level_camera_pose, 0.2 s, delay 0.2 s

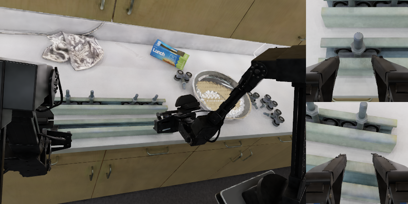R 231 620 495, -27 56 78, 92 -8 38, 33. L -148 631 363, -20 58 79, 97 1 23, 40. Camera 710, 23 73 64, 96 -30 0
R558655374473556578592492538033 L463658341480558579597501523040

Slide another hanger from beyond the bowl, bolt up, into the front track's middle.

R571637396456548575547441566065 L463657339479558579597501525040
